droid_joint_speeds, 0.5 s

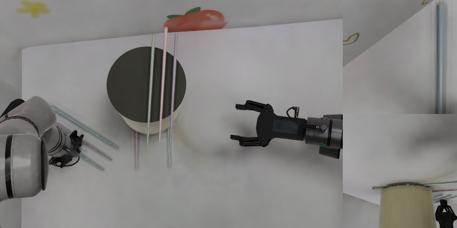R joints -1 103 -87 -63 -73 -77 -110, 310 -149 124, 39 85 -36, -91 41 -3, 62. L joints -92 -97 61 -63 146 30 158, 346 241 11, 0 0 -100, 72 -69 0, 4. Camera 183 34 902, 22 -5 -97, -22 -98 0

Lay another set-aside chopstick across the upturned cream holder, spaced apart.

[0.00, 0.00, 0.00, 0.00, 0.00, 0.00, 0.00, 0.00, -0.10, 0.07, 0.00, -0.11, 0.00, 0.02, 0.02, 1.00]
